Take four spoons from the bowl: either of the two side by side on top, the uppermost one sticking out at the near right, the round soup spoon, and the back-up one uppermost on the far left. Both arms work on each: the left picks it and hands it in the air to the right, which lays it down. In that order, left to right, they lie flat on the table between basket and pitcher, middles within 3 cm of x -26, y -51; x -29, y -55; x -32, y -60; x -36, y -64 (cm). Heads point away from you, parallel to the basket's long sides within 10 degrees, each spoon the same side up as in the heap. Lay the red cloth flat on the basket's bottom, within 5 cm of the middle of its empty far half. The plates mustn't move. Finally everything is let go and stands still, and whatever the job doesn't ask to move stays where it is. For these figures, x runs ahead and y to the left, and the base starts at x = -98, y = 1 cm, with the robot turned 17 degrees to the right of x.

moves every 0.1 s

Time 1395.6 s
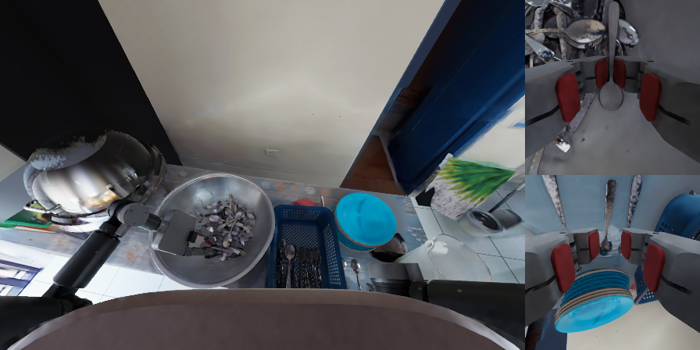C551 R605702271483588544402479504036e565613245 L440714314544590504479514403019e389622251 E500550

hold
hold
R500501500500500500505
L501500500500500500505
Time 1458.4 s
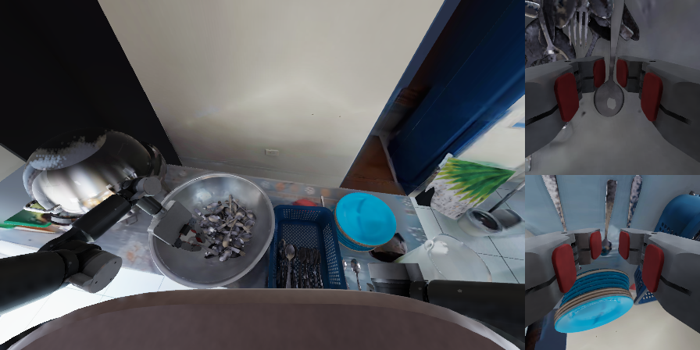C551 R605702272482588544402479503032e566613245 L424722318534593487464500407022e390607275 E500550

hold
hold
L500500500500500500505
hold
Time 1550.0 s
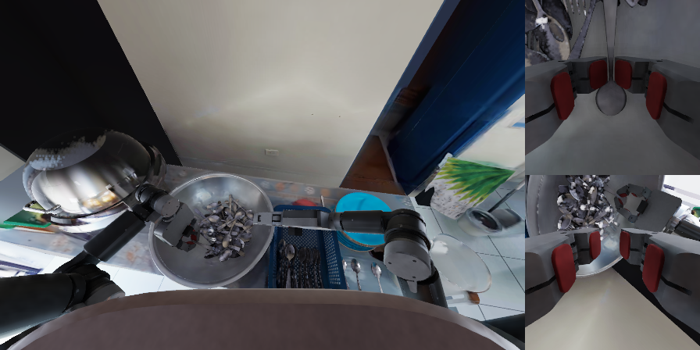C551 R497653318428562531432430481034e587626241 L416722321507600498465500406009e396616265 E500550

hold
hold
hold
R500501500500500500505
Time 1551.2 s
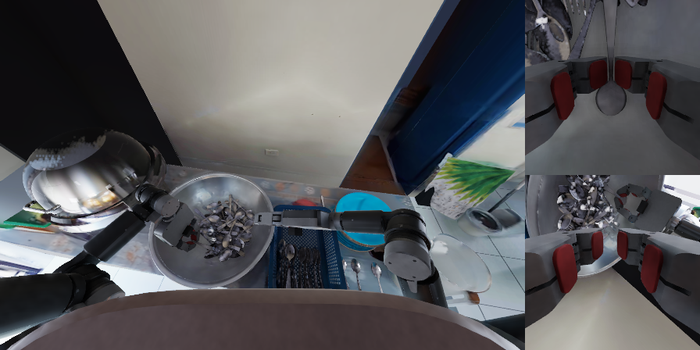C551 R497653318428562531432430480030e587626241 L416722321507600498465500406009e396616265 E500550

R500500500500500500507
hold
hold
R500500500500500500505
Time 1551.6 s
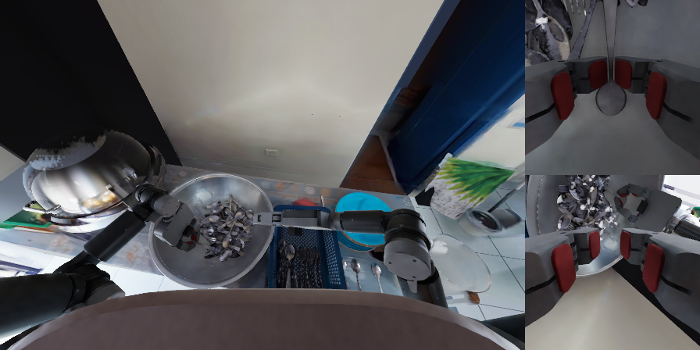C551 R497653318428562531432430480035e587626241 L416722321507600498465500406009e396616265 E500550

hold
hold
hold
hold
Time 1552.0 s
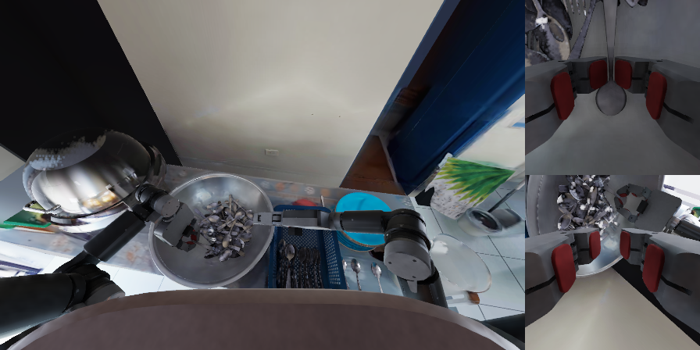C551 R497653318428562531432430480031e587626242 L416722321507600498465500406009e396616265 E500550

hold
hold
hold
hold
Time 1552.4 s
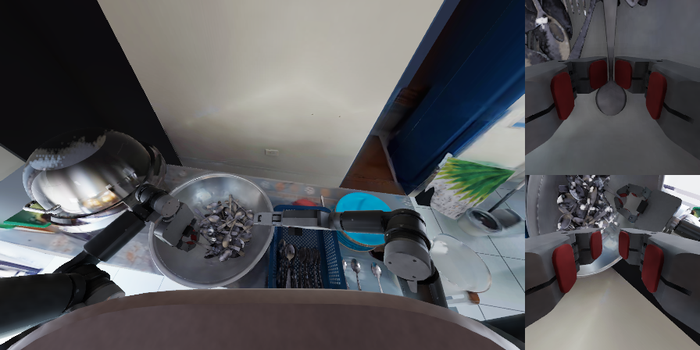C551 R497653318428562531432430480029e587626242 L416722321507600498465500406009e396616265 E500550

hold
R500501500500500500506
hold
hold
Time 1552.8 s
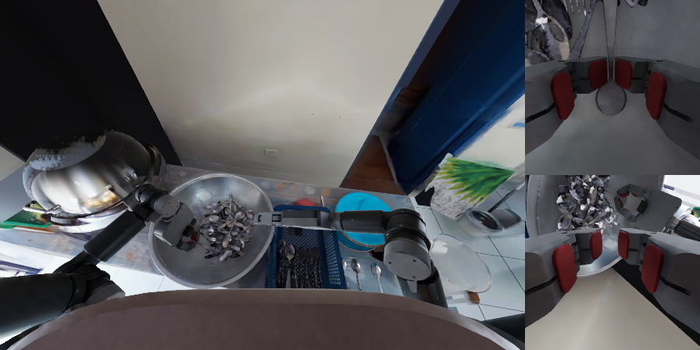C551 R497653318428562531432430480032e587626242 L416722321507600498465500406009e396616265 E500550

hold
hold
hold
hold
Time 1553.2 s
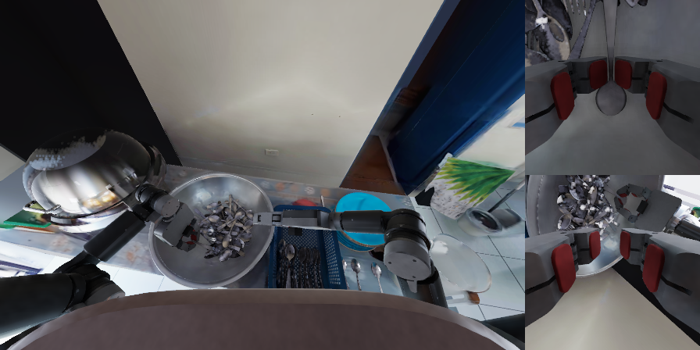C551 R497653318428562531432430480034e587626242 L416722321507600498465500406009e396616265 E500550

hold
hold
hold
hold
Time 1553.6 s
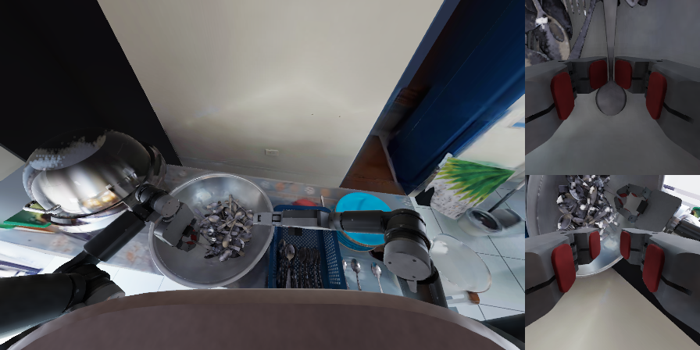C551 R497653318428562531432430480034e587626242 L416722321507600498465500406009e396616265 E500550

hold
hold
hold
hold
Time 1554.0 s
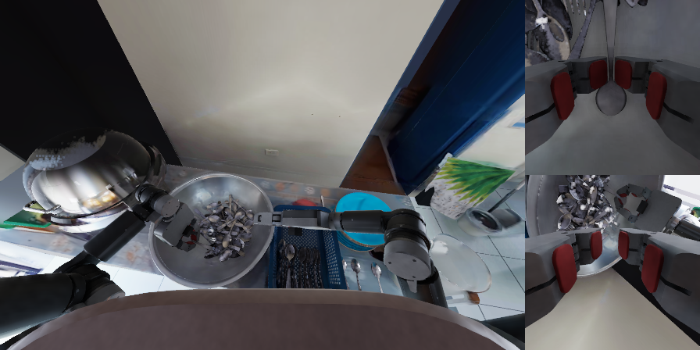C551 R497653318428562531432430480029e587626241 L416722321507600498465500406009e396616265 E500550

hold
R501500500500501500505
hold
hold
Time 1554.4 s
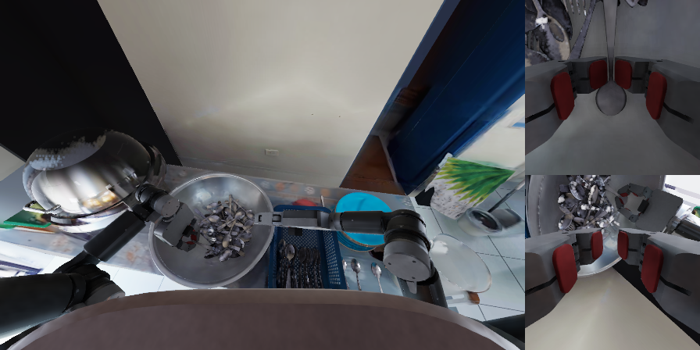C551 R497653318428562531431430481031e587626241 L416722321507600498465500406009e396616265 E500550

R500500500500500500506
hold
hold
R500500500500500500506
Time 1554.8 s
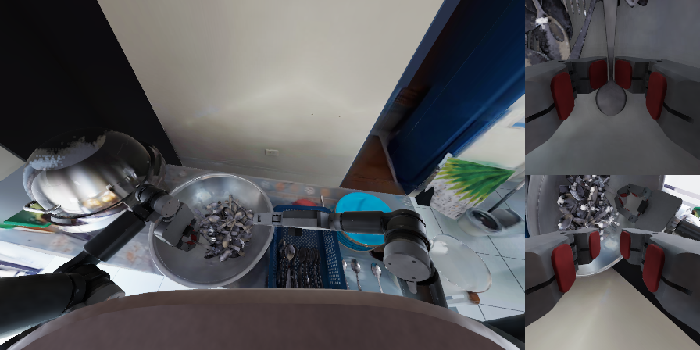C551 R497653318428562531431430481034e587626241 L416722321507600498465500406009e396616265 E500550

hold
hold
R500500500500500500506
hold
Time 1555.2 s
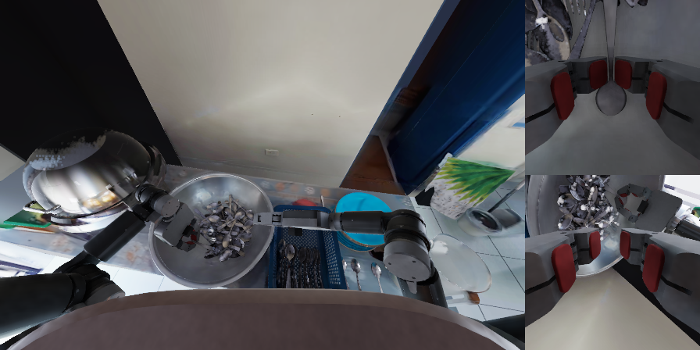C551 R497653318428562531431430481031e587626241 L416722321507600498465500406009e396616265 E500550

hold
hold
hold
hold
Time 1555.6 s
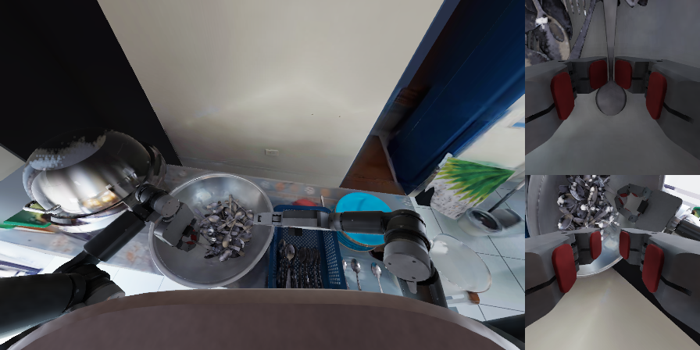C551 R497653318428562531431430481029e587626241 L416722321507600498465500406009e396616265 E500550

hold
R500500500500500500507
hold
hold
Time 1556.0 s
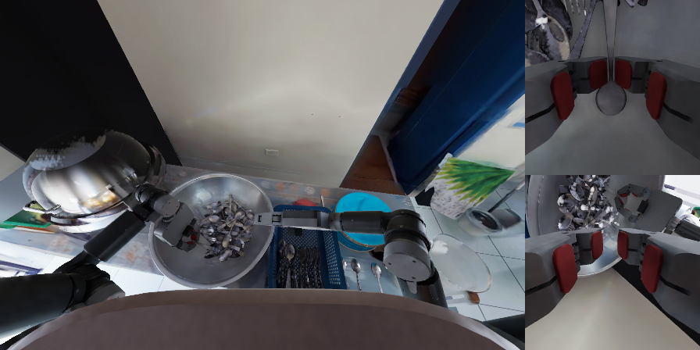C551 R497653318428562531431430481027e587626241 L416722321507600498465500406009e396616265 E500550

R500500500500500500505
hold
hold
hold
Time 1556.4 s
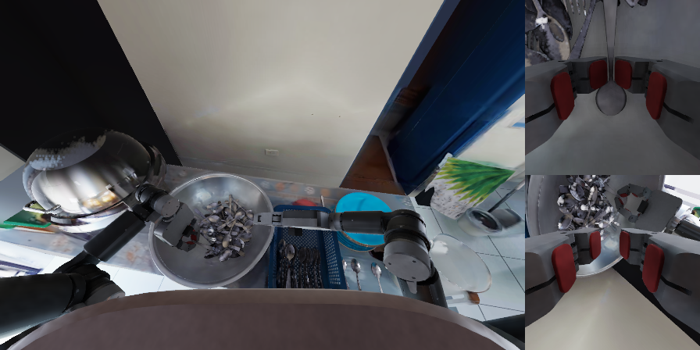C551 R497653318428562531431430481033e587626241 L416722321507600498465500406009e396616265 E500550

hold
hold
hold
hold
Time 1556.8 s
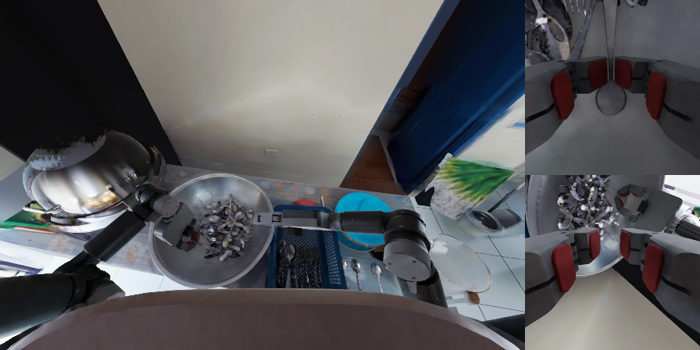C551 R497653318428562531431430481034e587626241 L416722321507600498465500406009e396616265 E500550

hold
hold
hold
hold
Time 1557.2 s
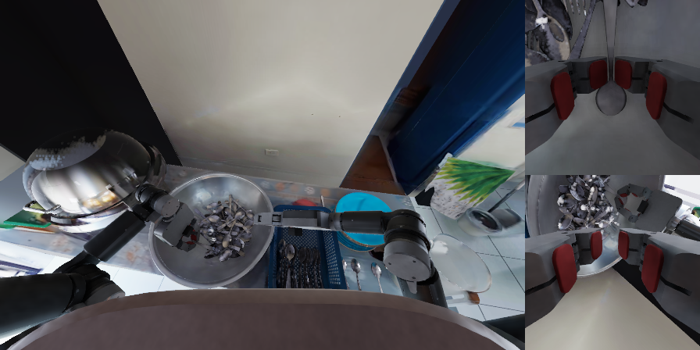C551 R497653318428562531431430481029e587626241 L416722321507600498465500406009e396616265 E500550

hold
R500500500500500500506
hold
hold
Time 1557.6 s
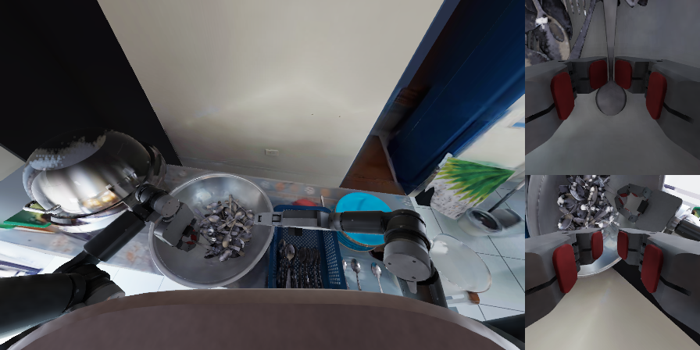C551 R497653318428562531431430481030e587626241 L416722321507600498465500406009e396616265 E500550

R500500500500500500506
hold
hold
R501501500500500500506
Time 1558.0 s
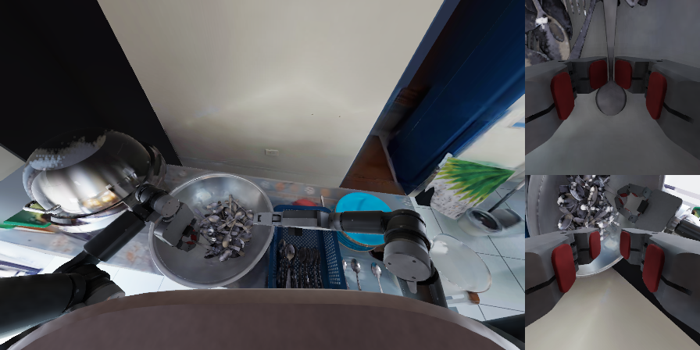C551 R497653318428562531431430481034e587626241 L416722321507600498465500406009e396616265 E500550

hold
hold
R500500500500500500505
hold
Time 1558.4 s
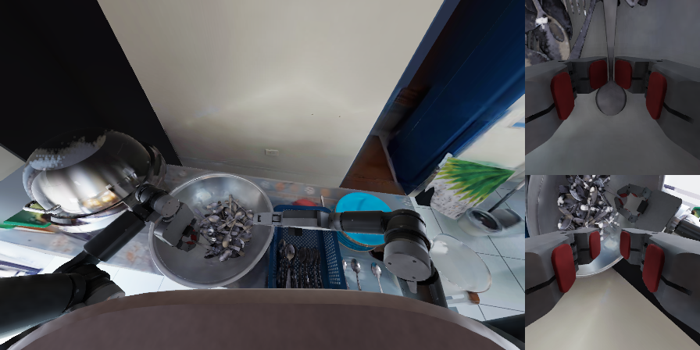C551 R497653318428562531432430481034e587626241 L416722321507600498465500406009e396616265 E500550

hold
hold
hold
hold
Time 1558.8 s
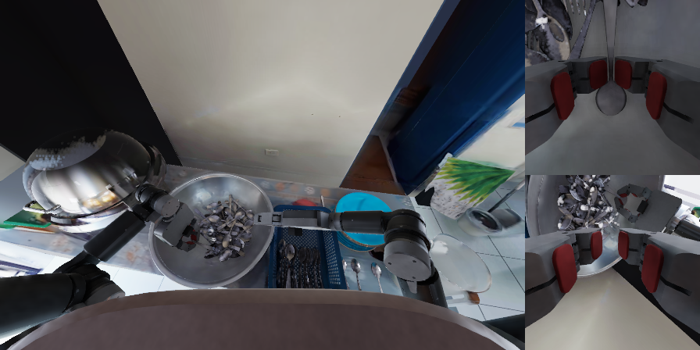C551 R497653318428562531432430481030e587626241 L416722321507600498465500406009e396616265 E500550

L500500500500500500511
L500500500500500500511
hold
L501500500500500500505
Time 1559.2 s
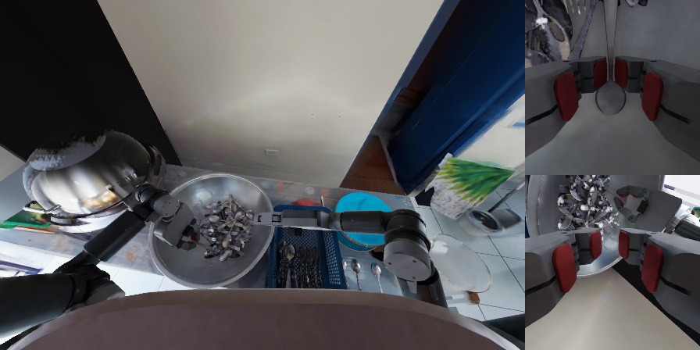C551 R497653318428562531432430481032e587626241 L416722321507600498465500406017e396616265 E500550

R500500500500500500505
hold
hold
R500500500500500500506
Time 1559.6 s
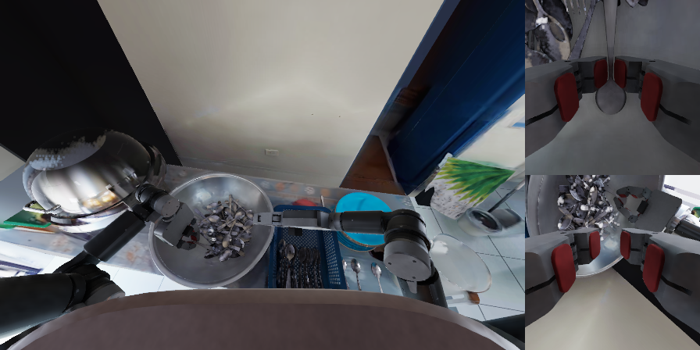C551 R497653318428562531432430481034e587626241 L416722321507600498466500406017e396616265 E500550

hold
hold
R500500500500500500505
hold
